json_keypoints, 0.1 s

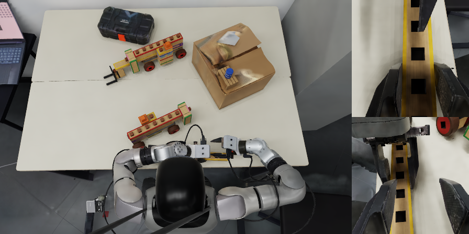R 209 -137 66, 9 86 -50, 99 -12 -2, 46. L 186 -106 15, -4 -71 -71, -100 6 -1, 31. Camera 14 3 1034, 32 0 -95, -2 -100 -1
{"right": {"points": [197.8, -240.5, 125.5, 175.9, -133.1, 66.4, 241.9, -140.8, 65.3]}, "left": {"points": [190.3, -21.0, 99.4, 160.3, -104.2, 14.4, 211.4, -107.5, 15.0]}}

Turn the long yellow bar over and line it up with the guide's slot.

{"right": {"points": [217.5, -240.9, 122.5, 201.0, -129.8, 68.7, 266.0, -143.7, 61.6]}, "left": {"points": [190.3, -20.9, 99.3, 175.9, -105.2, 14.6, 195.8, -106.5, 14.8]}}
